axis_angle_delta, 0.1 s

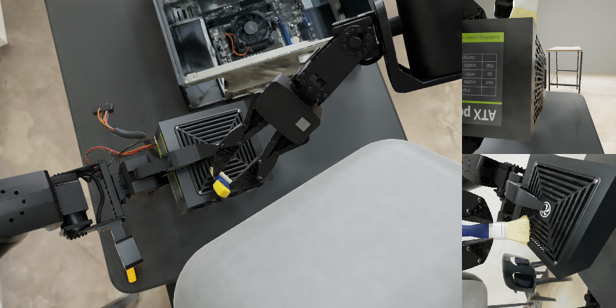R 227 27 302, -39 74 -55, -83 -54 -15, 20. L 284 30 186, 7 -96 -28, -1 28 -96, 89. Camera 154 41 883, 18 -5 -98, -29 -96 0

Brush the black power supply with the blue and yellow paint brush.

right position: 0.2 -1.3 -0.7; rotation: -0.88 0.12 -0.46 0.8; gripper: 0.0
left rotation: -0.83 0.34 0.44 0.1; gripper: 4.8
